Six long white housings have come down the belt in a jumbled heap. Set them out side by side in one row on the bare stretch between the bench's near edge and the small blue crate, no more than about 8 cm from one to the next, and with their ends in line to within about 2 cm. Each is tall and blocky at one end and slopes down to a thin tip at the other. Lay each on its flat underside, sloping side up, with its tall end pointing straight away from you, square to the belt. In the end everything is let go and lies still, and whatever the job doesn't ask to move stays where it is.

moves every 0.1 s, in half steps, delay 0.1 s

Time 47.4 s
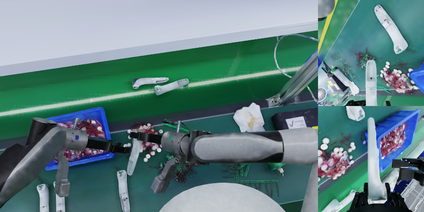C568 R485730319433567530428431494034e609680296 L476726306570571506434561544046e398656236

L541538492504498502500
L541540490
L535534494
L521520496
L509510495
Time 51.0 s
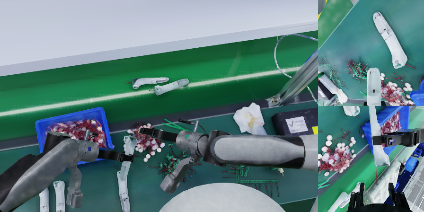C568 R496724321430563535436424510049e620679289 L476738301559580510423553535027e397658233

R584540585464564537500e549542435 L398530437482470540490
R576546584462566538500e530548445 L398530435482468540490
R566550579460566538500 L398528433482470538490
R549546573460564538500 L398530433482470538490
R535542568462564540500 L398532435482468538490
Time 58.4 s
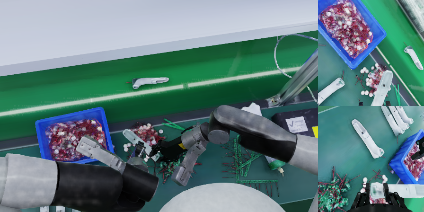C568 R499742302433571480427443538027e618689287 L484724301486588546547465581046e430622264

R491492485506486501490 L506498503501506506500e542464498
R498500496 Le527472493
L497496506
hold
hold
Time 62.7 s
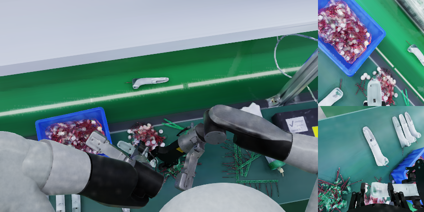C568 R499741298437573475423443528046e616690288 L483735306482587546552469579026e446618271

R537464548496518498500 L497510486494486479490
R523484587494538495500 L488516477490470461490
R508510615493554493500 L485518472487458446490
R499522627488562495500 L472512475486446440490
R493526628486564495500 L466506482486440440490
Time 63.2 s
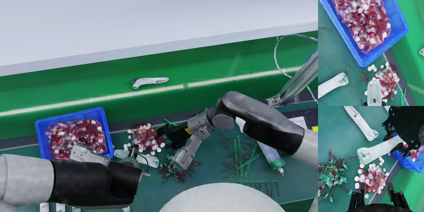C568 R505737319435575493434448555046e618687288 L481738301502593537521463591026e424626261

R491530626487564493500e452534513 L454500493488430444490
R489528626488564495500e440538514 L448498499487422450490e398604377
R488530621486564497500 L438502500486416458490e421606383
R489530624486564495500 L430508497484412462490
R487526625488564495500 L427516483483412472490
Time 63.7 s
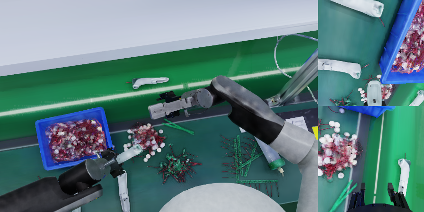C568 R505746353445581522478461589046e605693292 L469738299520592535444481581026e399646234

R485522625488564495500 L425520470480412480490
R486516597490550495500 L433526445475416489490
R485508573494534497500 L439530429472418495490
R488502539498518500500 L451532409470426499490
R491498513500506500500e478502500 L459532393468432503490
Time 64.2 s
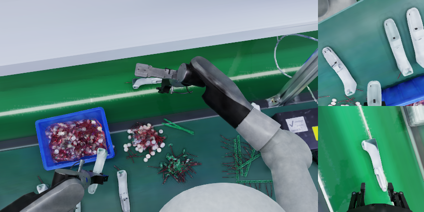C568 R504752379462585536518468593046e584693298 L451745286506597525401502516026e395654219

R496498504 L477544413474452503490
R496500498 L488560438482470502490
L494570465490486501490e500520518
L498574484494498499490e501524528
L503560488
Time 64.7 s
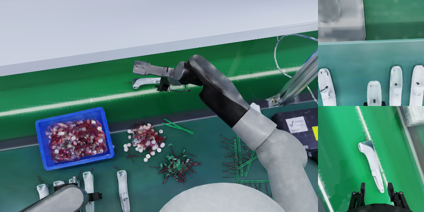C568 R503752380463585537520468593046e581693298 L446758271498600510401500484026e395657217

L501542492
L500524496
L500512500
L500504500
hold
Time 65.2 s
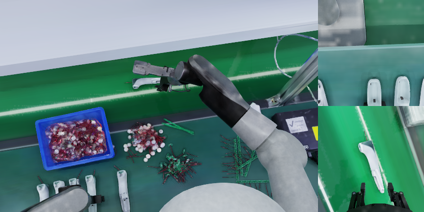C568 R503751380463585537520468593046e581693298 L446766270499600508401500484027e395659221

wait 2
R500504502 L500502500502498500514
R498508504 L500502500500498500508
R489526511 L500500498498500500506
R482540518500500502500
R478548520 L500496500
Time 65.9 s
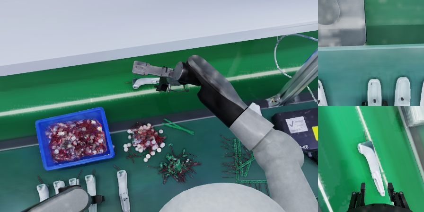C568 R501755381463585537519468593046e578693297 L446766270499600508401500483035e395659221

R478548522 L500490500
R480532516 L500468500
R485520513 L500446500
R491508509 L502440504
R495500506 L502440504
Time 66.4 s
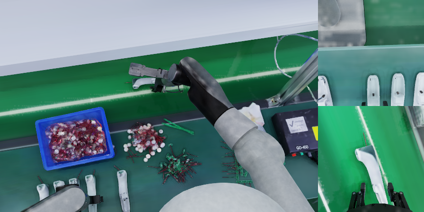C568 R497765385462585536520469593046e566692297 L446759269499600507401500484035e395658218

R500496504 L500460504
R500496504 L500480504
R502498504 L500494500
R502500504
R500498504
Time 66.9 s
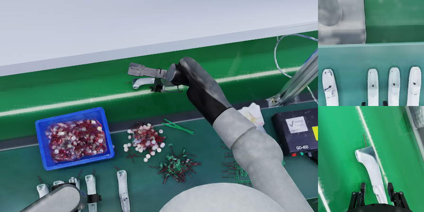C568 R497765385462585536520469593046e565692297 L446753269499600508401500483035e395658213

R500496504
R500496504
R500496504
R500496502
R500496502
hold
R504502504
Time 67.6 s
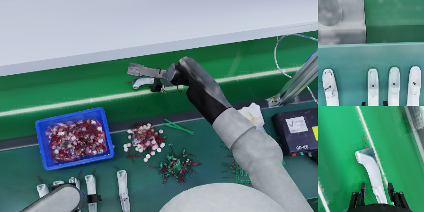C568 R496765385462585536519469593046e565692297 L446753269499600508401500483035e395658213

R504500502
hold
hold
R504502502
hold
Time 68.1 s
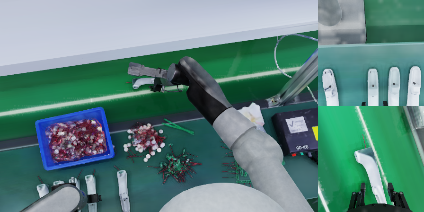C568 R497765386462585537520469593046e565692297 L446753269499600508401500484035e395658213

R500500500500500500460
R496498500500500502460
R498500500500500502468
R500500500500500500479
R500500500500500500479
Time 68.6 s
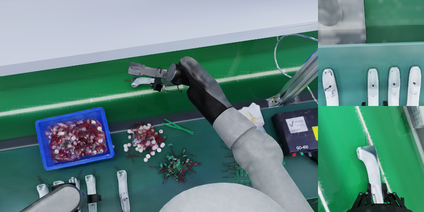C568 R497765386462585537520469593022e565692297 L446753269499600508401500483035e395658213

R500502500500500500479
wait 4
R502496498 L506496505502498500512
R502492496 L509492509502498500512
R509468487 L533474532504494496508
R514446477 L553458552507486495500
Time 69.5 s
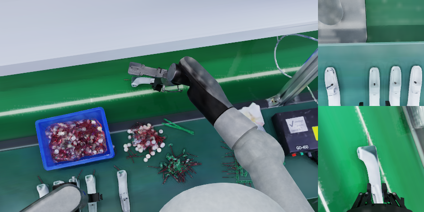C568 R497763385462585537520469593021e568692297 L448751271499600508402501481045e395657216

R525438468497498508490 L567444569511484495500
R533440457492496517490 L577436576513484495500
R552458443483498532490 L580434581513482495500
R561474430475498544490 L582434581513482493500
R565488418469502547490 L582434581513482493500
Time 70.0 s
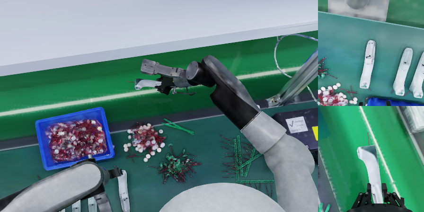C568 R504749373446579527522482596021e589698294 L466736288503599517407509464046e399651237

R554490409465504549490 L580434579513482495500e551450590
R531490397461506546490 L566448563511488495500e549448569
R514490387457510546490 L547458551510492497500
R488492378454512541490 L523480529504494500500
R476496379452514535490 L511492511
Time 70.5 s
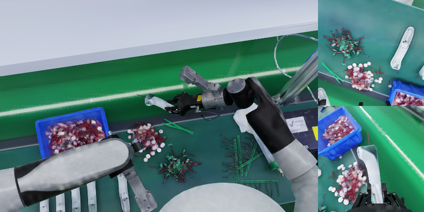C568 R510743347416554508526527592021e607711275 L482723303504597525413516453046e409642254

R454492377455514532490e481570395 Le512464501
R444492380455514526490e461570391 Le512458497
R434486381453514523490 L493498505
R433486385454514519490 L498500504
R436486397460512518490
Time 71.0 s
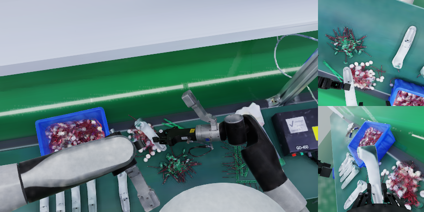C568 R498741318406535502527568568021e602726251 L483722304504597525413516453046e412636255

R443486412464510514490 Le510472497
R463490446477506508490e475508453 Le512466497
R481492474489502505490e507498487 L496498504
R499502492
R500498496
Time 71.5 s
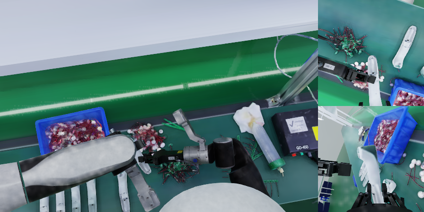C568 R488739303404528501525583550021e592731235 L483722304504597525413516453046e413632255

hold
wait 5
L500506502500498498500
L498512502
L497536506500494498500
L497556510500492498500
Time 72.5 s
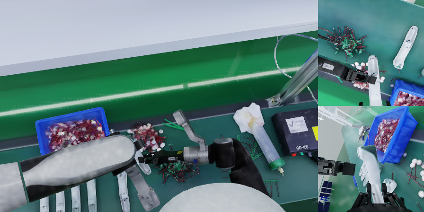C568 R488739302404528501525583550021e592731235 L483724305505596526414517452046e413633256

L499558506e512516523
L501548506
L500526504
L498512500
hold
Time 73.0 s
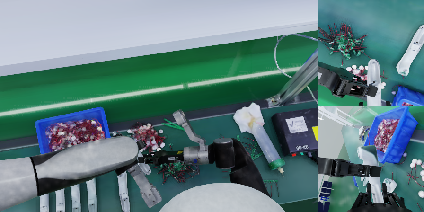C568 R488739302404528501525583550021e592731235 L483735307505596526416518449046e415637260

hold
hold
hold
L500502500500500500460
L500500500500500500460
L500500500500500500467
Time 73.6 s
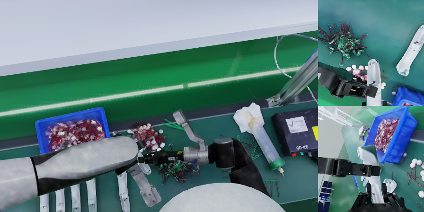C568 R488739302404528501525583550021e592731235 L483735307504597526416518449030e415637260

L502498500500500500474
L502498500500500500474
L502498500500500498474
hold
hold
hold
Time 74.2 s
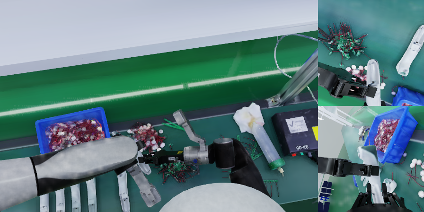C568 R488739302404528501525583550021e592731235 L483735307505597526416518449026e415637260

hold
R500500500500500500516
R500500500500500500516
R500500500500500500514
hold
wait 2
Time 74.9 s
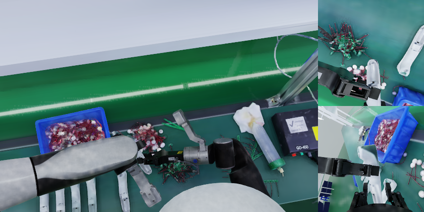C568 R488739302404528501524583550036e593731235 L483735307505596526416518449026e415637260

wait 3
R512494503
R521490506e543490516
R553482513e568482521 L491510489492506501490
R581482516 L484520480486510503490
R604486523 L458538460474518503490
R618496522 L438554435460528502490
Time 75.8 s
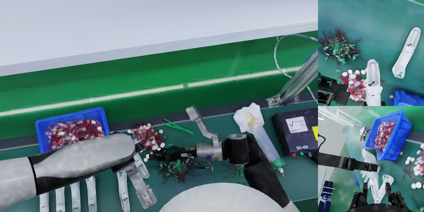C568 R500734305404527500523584550036e605727238 L481738303506598517412513454026e414638259

R622504525e616436510 L419554425456530501490
R618506522e615424512 L412550421456532501490
R587514515 L419552431464526500490e476544481
R551510509 L430556441470522499490e479552486
R522502504 L462568462482512498490
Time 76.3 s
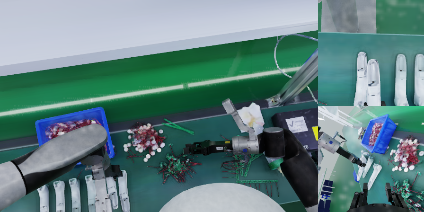C568 R526734309404527501524583550036e627714239 L461751284504598479402500479026e409645255

R510502503e525474511 L484576484492504501490
Re527472513 L497562490
R504506500 L499544494e500542504
L500524498e494534495
L502512498
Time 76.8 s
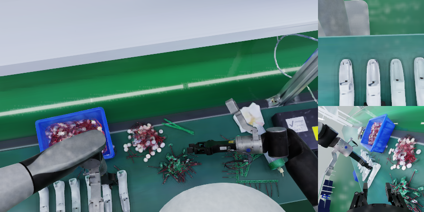C568 R528734309404528501524583550036e631710241 L457765280503596473401498483026e409654257

Re511486507 L500504502
Re511486507
hold
hold
hold
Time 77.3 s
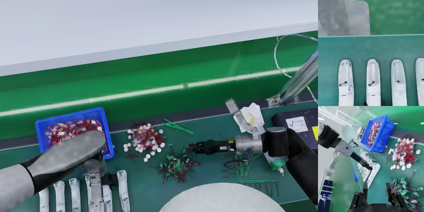C568 R528734310404528501524583550036e632708242 L457766280503596473401498483026e408656256

hold
L502500500500500500514
L502500500500500500508
L500500500500500500506
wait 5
L500490502
L500478502
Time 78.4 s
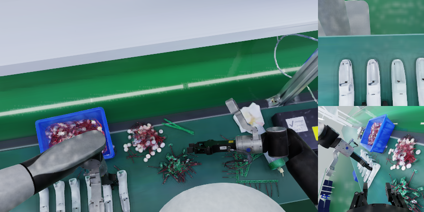C568 R528734310404528501524583550036e632708242 L457766280503596473401499483034e408656256

L499446510
L499418514
L498406524
L497406526
L498436520
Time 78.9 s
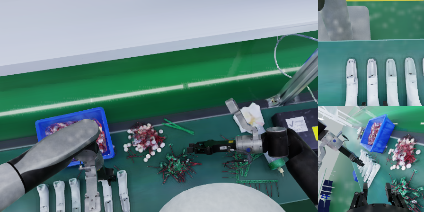C568 R528734310404528501524583550036e632708242 L457749283503596472401498483034e407648253

L497468512
L498488502e506474501
L500496502e508478503
hold
hold
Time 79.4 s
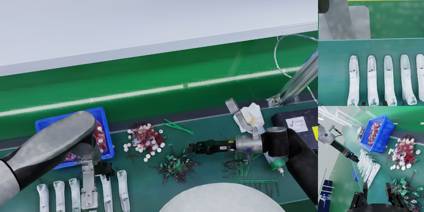C568 R528734310404528501524583550036e632708242 L457742285503596473401499483034e408643252

hold
hold
hold
hold
hold
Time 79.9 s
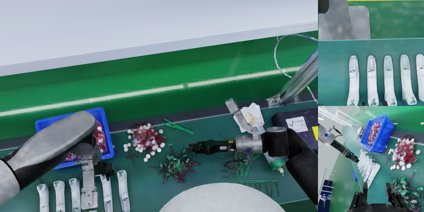C568 R528734310404528501524583550036e632708242 L457742285503596473401499483034e408642252

hold
hold
hold
hold
hold
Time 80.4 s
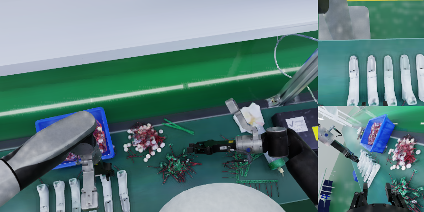C568 R528734310404528501524583550036e632708242 L457742285503596473401499483034e408642252

hold
hold
hold
hold
hold
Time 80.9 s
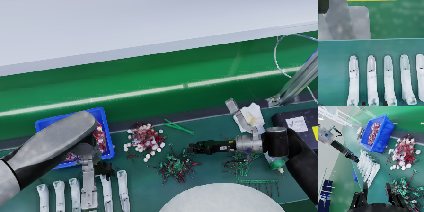C568 R528734310404528501524583550036e632708242 L457742285503596473401499483034e408642252

done
